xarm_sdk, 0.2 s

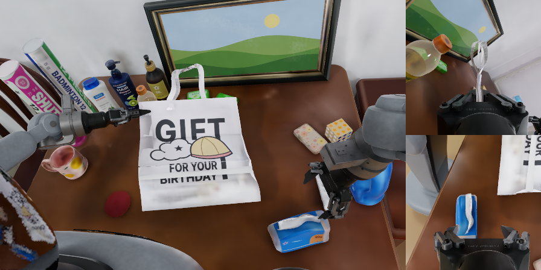R 284 -281 172, -5 35 -94, 94 33 7, 85. L 528 182 212, 38 -89 -23, -38 -38 84, 12. Camera 3 -198 870, 54 24 -81, 13 -97 -20
right.set_servo_cartesian([284.3, -281.4, 172.1, 175.6, -20.2, 110.5])
right.set_gripper_position(709)
left.set_servo_cartesian([528.1, 181.6, 212.1, 105.5, -28.8, 15.6])
left.set_gripper_position(96)

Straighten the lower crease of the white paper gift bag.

right.set_servo_cartesian([310.5, -272.7, 183.5, 175.8, -22.9, 108.3])
right.set_gripper_position(704)
left.set_servo_cartesian([529.1, 174.5, 242.4, 103.3, -35.9, 14.2])
left.set_gripper_position(0)
